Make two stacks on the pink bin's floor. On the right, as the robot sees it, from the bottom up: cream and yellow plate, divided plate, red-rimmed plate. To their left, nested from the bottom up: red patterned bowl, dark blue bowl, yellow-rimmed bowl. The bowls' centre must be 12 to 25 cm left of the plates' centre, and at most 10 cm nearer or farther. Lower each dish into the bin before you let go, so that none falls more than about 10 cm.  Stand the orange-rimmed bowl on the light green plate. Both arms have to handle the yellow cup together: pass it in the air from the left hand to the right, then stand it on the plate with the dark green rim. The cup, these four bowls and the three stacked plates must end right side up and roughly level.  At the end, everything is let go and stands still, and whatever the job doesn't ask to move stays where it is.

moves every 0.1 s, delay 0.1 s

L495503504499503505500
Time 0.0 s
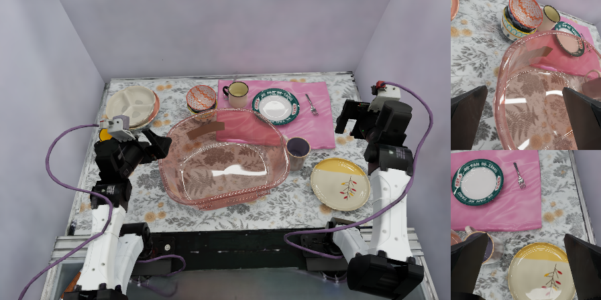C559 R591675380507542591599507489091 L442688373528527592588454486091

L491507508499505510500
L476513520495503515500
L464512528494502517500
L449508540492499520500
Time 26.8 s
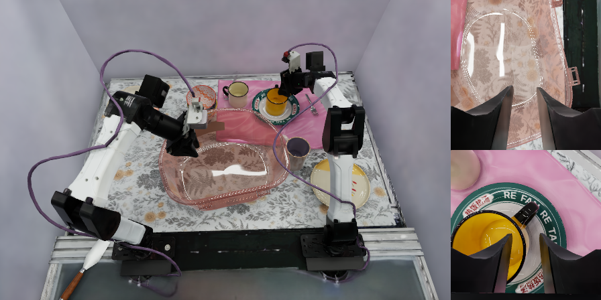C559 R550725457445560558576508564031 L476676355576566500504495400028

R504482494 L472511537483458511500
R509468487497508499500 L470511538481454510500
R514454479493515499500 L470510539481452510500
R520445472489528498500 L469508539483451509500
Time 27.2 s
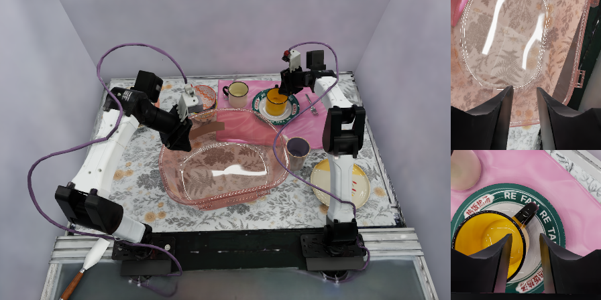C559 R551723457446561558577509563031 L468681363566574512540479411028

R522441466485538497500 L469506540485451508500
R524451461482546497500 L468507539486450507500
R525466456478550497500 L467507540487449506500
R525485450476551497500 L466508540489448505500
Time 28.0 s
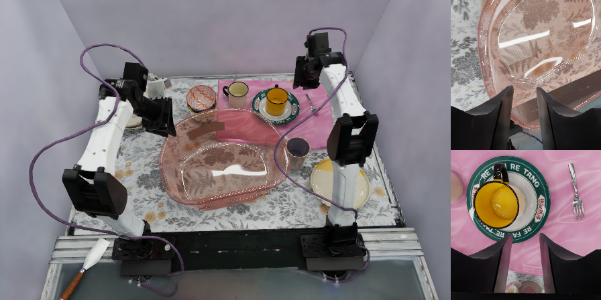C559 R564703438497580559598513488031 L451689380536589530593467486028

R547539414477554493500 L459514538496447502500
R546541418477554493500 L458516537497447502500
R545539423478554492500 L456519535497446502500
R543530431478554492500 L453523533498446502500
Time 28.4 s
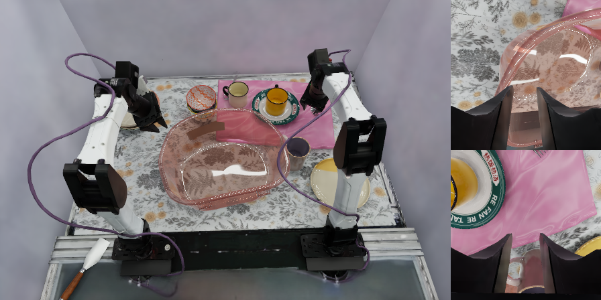C559 R574713417521590537582504444031 L441693389519591536590469532028

R542523433478553491500 L451524532499445502500
R538522436479549491500 L447523531502445502500
R534527438478544491500 L445521532504444502500
R526533447481532491500 L442522531507443503500
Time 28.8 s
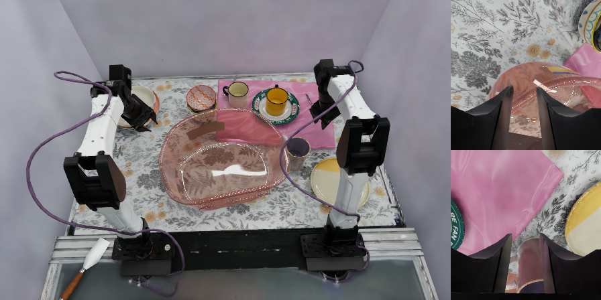C559 R583717404533594511548494413031 L429701395502593536564471571028

R520537453484521492500 L440522530508443503500
R514530460485511493500 L438523529509443504500
R511519469488506493500 L436521529510444505500
R511508479492503493500 L441524528510449505500
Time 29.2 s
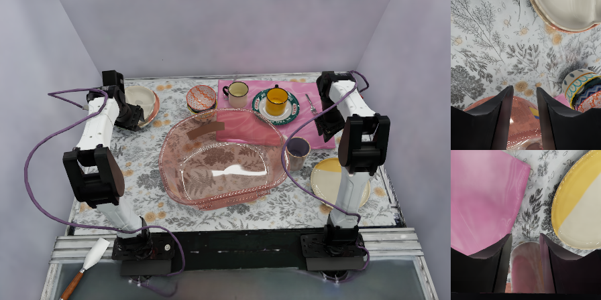C559 R586725395535594495530484406031 L415708402484593534523470592028

R511507480492502493500 L446527527509455506500
R511507479491502493500 L459526524508467506500
R511507479491502494500 L470524521506477506500
R511507478491502494500 L478514514505485506500
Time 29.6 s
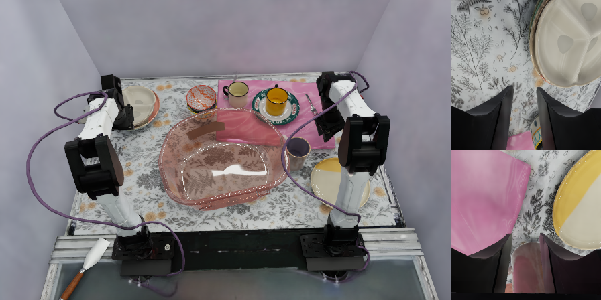C559 R586725396535594496528485405031 L405718408472591530490466594028

R510506481492501494500 L482504509505489506500
R508504484493501496500 L484499505504492506500
R505500490495500497500 L485498502503493506500
R503500494497500499500 L485498501502494506500
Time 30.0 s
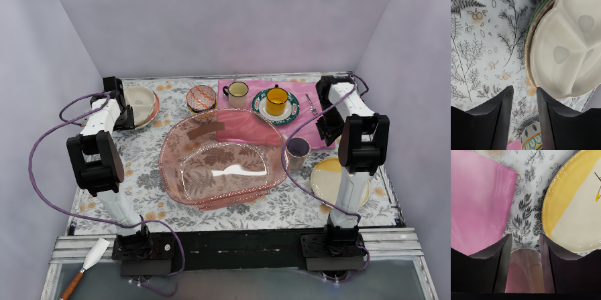C559 R588727392539591490527479406031 L403720411470590530484464592028

R501500497 L486498500502494506500
L487498500501495506500
L490498499501496504500
R498501501 L493497500501498503500
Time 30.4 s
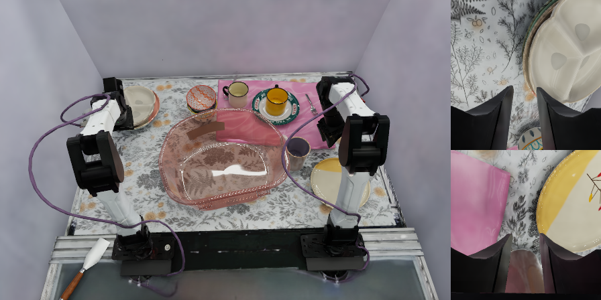C559 R589726391540591488526476406031 L401721411466589530482462591028

R498501501 L496498500
R499501501 L499498500
R499501501 L501498500
R499501501 L502498500
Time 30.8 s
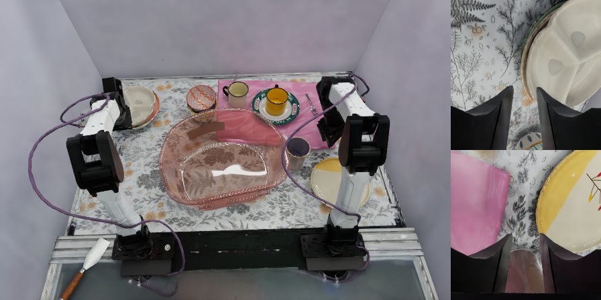C559 R589726391540591488526476406031 L399721411463588530481461590028

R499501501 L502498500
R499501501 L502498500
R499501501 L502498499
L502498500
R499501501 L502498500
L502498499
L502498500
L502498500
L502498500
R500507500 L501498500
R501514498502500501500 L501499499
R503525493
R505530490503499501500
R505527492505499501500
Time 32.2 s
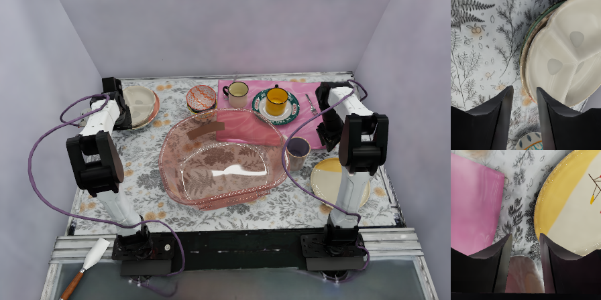C559 R590733387540590485526473407031 L399720411463588530481461590028

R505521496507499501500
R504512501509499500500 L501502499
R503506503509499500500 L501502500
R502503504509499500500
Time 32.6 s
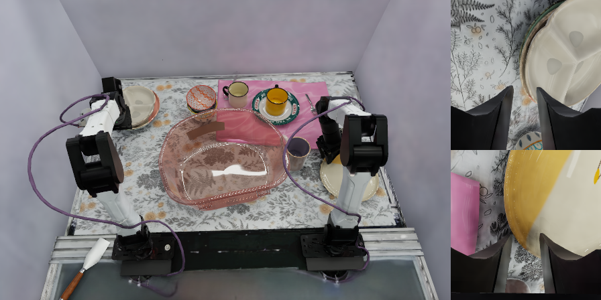C559 R591743382540590483526471408031 L399720411463588530481461590028

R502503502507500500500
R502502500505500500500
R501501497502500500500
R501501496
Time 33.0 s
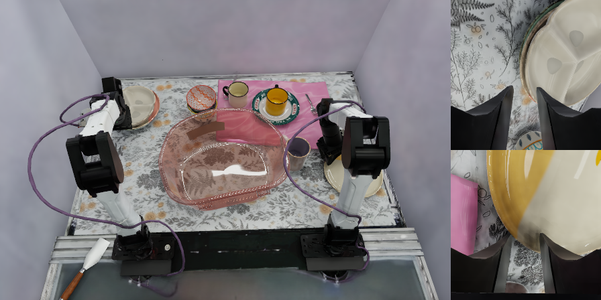C559 R592744382540591487526475407031 L399720411463588531481461590028

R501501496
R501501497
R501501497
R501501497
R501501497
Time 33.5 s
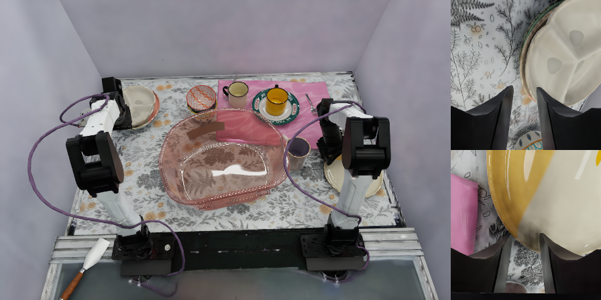C559 R592744382540591488527476407031 L399720411463588531481461590028

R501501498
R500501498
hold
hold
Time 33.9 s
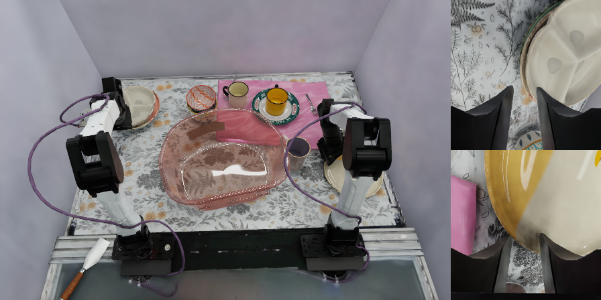C559 R592744381540591489526477406031 L399720411463588530481461590028

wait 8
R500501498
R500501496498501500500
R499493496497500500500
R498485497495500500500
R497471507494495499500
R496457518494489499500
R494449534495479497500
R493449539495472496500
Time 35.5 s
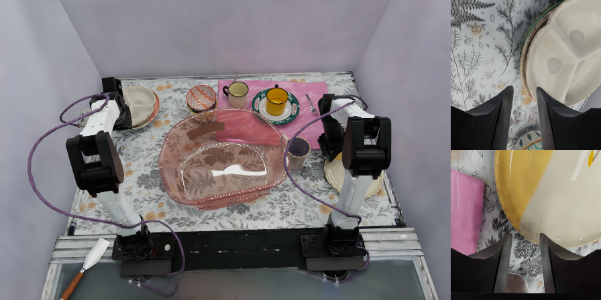C559 R592738385540591488530475408031 L399720411463588530481461590028

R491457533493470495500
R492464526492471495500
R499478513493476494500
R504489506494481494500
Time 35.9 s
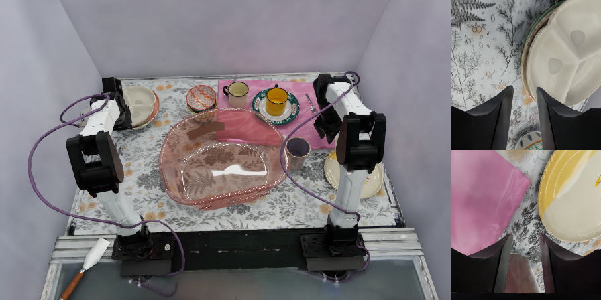C559 R589727396542591497551473418031 L399720411463588530481461590028

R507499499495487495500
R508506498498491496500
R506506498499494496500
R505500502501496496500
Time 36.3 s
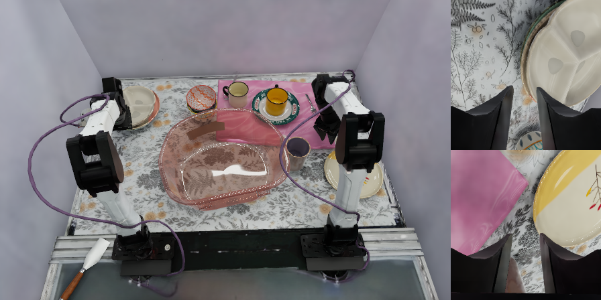C559 R590729394544590495560467427031 L399720411463588530481461590028

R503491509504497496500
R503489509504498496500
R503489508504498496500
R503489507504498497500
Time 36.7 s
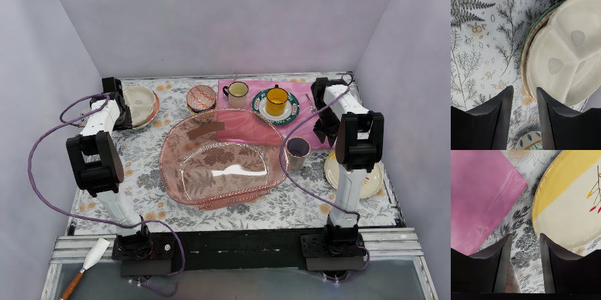C559 R590730394544590495561466429031 L399720411463588530481461590028

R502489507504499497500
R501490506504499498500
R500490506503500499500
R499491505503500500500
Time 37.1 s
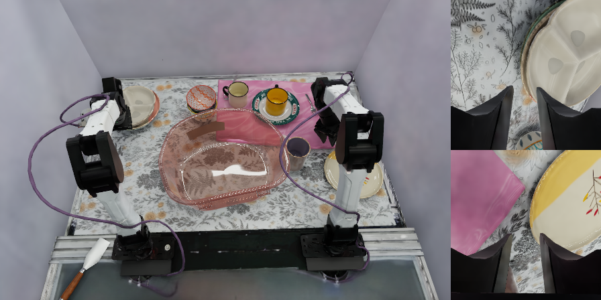C559 R592730394547588496561465429031 L399720411463588530481461590028

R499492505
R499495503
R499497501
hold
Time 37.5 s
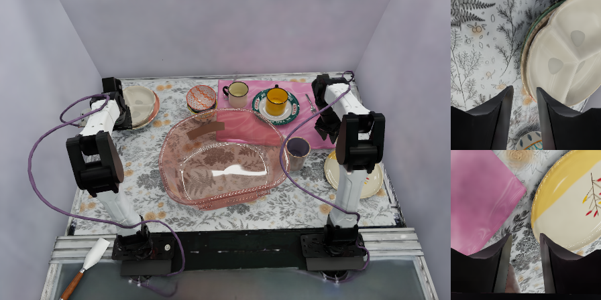C559 R592728396547588499561467428031 L399720411463588530481461590028

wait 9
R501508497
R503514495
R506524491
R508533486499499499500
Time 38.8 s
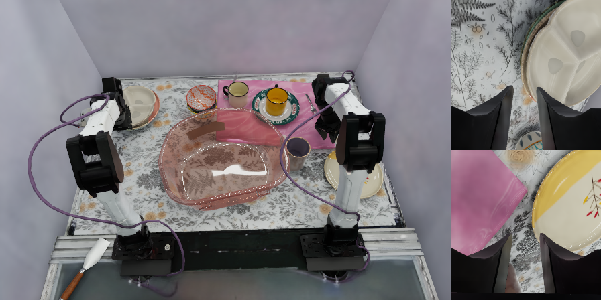C559 R592728396547588499561467428031 L399720411463588530481461590028

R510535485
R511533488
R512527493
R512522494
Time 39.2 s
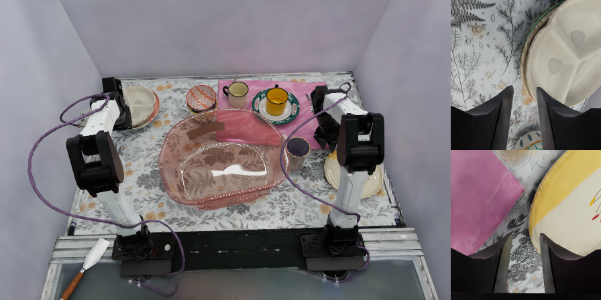C559 R593737391547588497562465430031 L399720411463588530481461590028

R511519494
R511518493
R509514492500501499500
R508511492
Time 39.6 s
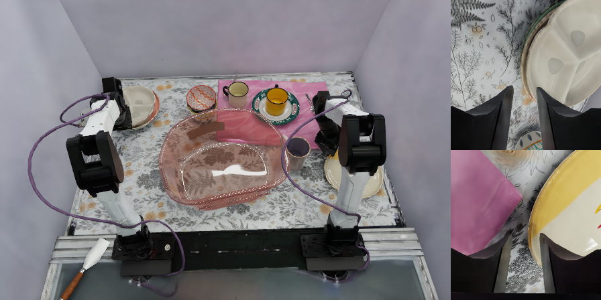C559 R594742390547588499562466429031 L399720411463588530481461590028

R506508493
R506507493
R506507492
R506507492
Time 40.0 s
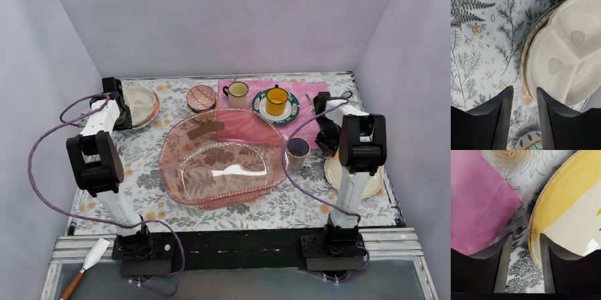C559 R595743390547588499562467429031 L399720411463588530481461590028

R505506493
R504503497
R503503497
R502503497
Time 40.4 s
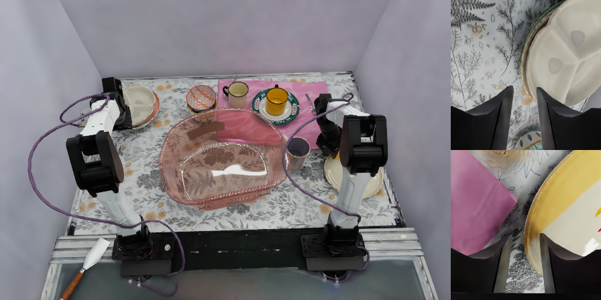C559 R596743389547588499562466429031 L399720411463588530481461590028

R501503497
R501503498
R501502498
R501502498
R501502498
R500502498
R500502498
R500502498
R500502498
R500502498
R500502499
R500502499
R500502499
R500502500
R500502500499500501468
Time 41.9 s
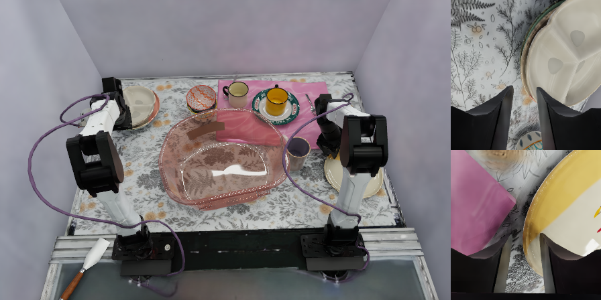C559 R596743388547588499561466429031 L399720411463588530481461590028

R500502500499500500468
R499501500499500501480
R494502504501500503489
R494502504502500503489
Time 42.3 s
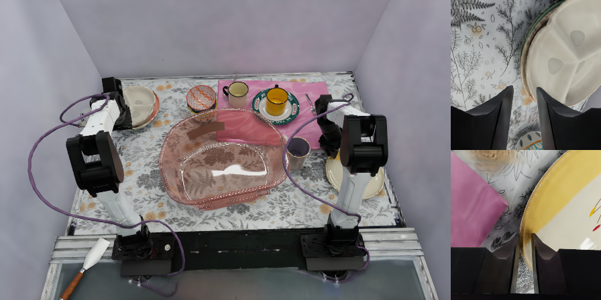C559 R598743387550587497561463430011 L399720411463588530481461590028

R494502504502500503489
R494502504502500503490
R494502503501500503490
R494502503501500503490
R495502503501500503490
R495502503501500503490
R496501503
R498494502501500501490
R500486500500500500490
R501469498
R503453496500499499490
R506439496
R509429495502499497492
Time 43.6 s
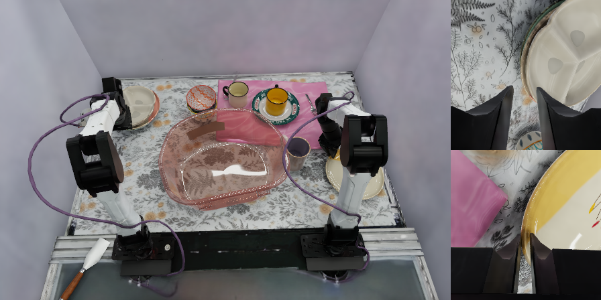C559 R597741386547588494562463431007 L399720411463588530481461590028

R511429496503499496493
R512434496504499494495
R511449495503498494500
R511461494502498494500
